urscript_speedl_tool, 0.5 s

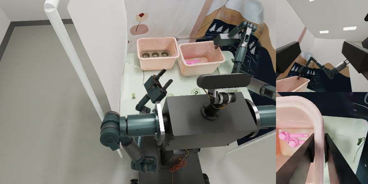R 628 1001 986, -13 96 26, 99 10 13, 13. L 161 788 555, 56 -77 32, 31 -17 -94, 80. Camera 1157, 0 87 50, 100 0 0

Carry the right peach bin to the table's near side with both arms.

speedl(in_tool([0.000, 0.000, 0.000, 0.00, 0.00, 0.00]), a=5) # right
rq_move(255) # right
speedl(in_tool([-0.178, -0.049, 0.026, 0.08, -0.54, 0.46]), a=5) # left
rq_move(0) # left
